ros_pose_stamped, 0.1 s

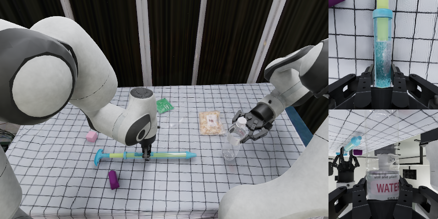R 395 -309 147, -55 80 -26, -82 -57 0, 46. L 386 36 36, -1 1 -100, 100 0 -1, 28. Camera -89 -33 759, 71 0 -70, -1 -100 -1
right_pose: {position: {x: 0.3953, y: -0.3086, z: 0.1468}, orientation: {x: -0.703, y: 0.369, z: 0.538, w: 0.283}}
right_gripper: {position: 0.0463}
left_pose: {position: {x: 0.3862, y: 0.0364, z: 0.0364}, orientation: {x: -0.708, y: -0.706, z: 0.000, w: 0.005}}
left_gripper: {position: 0.0281}

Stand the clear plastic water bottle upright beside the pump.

right_pose: {position: {x: 0.3946, y: -0.3085, z: 0.1381}, orientation: {x: -0.703, y: 0.367, z: 0.540, w: 0.282}}
right_gripper: {position: 0.0064}
left_pose: {position: {x: 0.3905, y: 0.0376, z: 0.0286}, orientation: {x: -0.708, y: -0.706, z: 0.001, w: 0.002}}
left_gripper: {position: 0.0002}
